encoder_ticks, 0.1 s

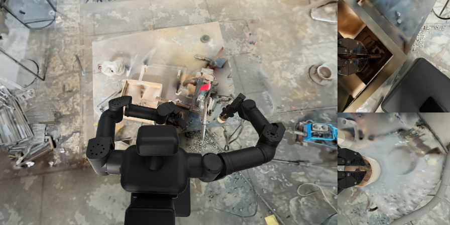R joints 104 -106 -77 -82 -154 35 -49, 376 -464 61, 0 0 -100, -62 -79 0, 12. L joints -65 12 -100 -104 -22 46 -75, 320 -81 65, -1 -6 -100, -66 75 -4, 9. Camera 1 -44 1254, 30 1 -95, 6 -100 1
3234,847,1175,1112,300,2445,1487,12,1303,2188,906,868,1803,2568,1199,9

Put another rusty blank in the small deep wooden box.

3236,846,1176,1113,302,2444,1489,0,1329,2187,917,883,1775,2552,1191,0
